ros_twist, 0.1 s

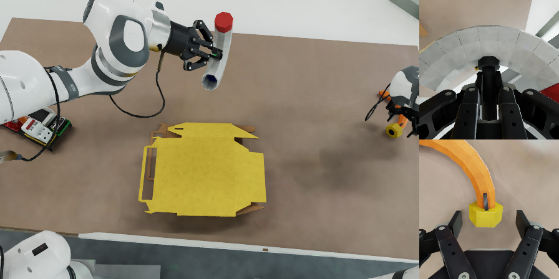R 537 -593 47, -7 -6 -100, -77 -63 9, 74. L 597 14 271, 21 -78 -58, 82 -18 54, 17. Camera 8 1 965, 43 2 -90, 7 -100 2

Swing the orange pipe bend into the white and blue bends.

right_twist: {linear: {x: 0.000, y: 0.001, z: -0.028}, angular: {x: 0.00, y: 0.00, z: 0.00}}
right_gripper: {position: 0.074}
left_twist: {linear: {x: 0.000, y: 0.000, z: 0.000}, angular: {x: 0.00, y: 0.00, z: 0.00}}
left_gripper: {position: 0.000}
